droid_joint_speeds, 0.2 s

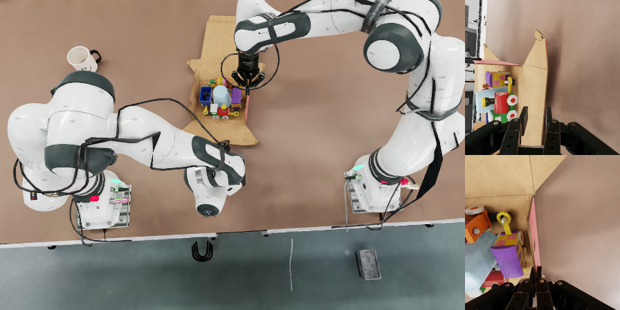R joints 28 32 20 -103 11 116 54, 339 -64 103, -44 2 -90, -21 -98 8, 4. L joints -88 27 -7 -134 87 124 -76, 138 31 41, 79 -19 -58, -60 -1 -80, 29. Camera -255 16 1139, 31 0 -95, -6 -100 -1

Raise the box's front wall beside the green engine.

[0.02, 0.01, -0.01, 0.05, -0.02, -0.06, 0.04, 1.00, 0.01, 0.08, 0.01, 0.05, 0.04, 0.01, -0.04, 0.68]
